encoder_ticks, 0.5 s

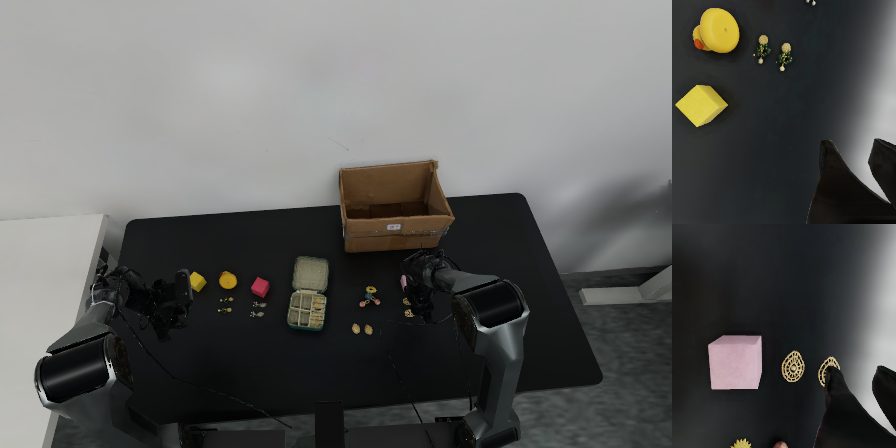R joints 15 113 -59 -13 43 106, 312 -248 54, -2 -17 -99, -99 -15 5, 26. L joints 22 99 -53 -20 52 107, 282 338 121, 5 -23 -97, -97 -26 1, 27. Camera -80 -5 1050, 55 -4 -83, -5 -100 1
2223,3337,1381,1894,2540,3256,26,2294,3172,1448,1825,2640,3271,27

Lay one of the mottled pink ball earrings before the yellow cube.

2120,3164,1513,1888,2532,2978,25,2120,3187,1420,1771,2649,3211,28
